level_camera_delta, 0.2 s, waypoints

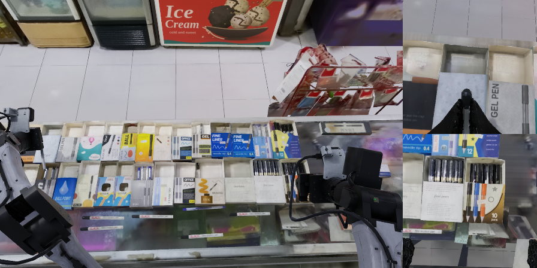R 311 710 243, -4 88 47, 100 2 4, 94. L -524 816 436, -5 78 63, 100 -1 10, 8. Camera 934, 1 88 48, 100 -1 0

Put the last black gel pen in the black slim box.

R500500500499501499501 L502514502498507497492
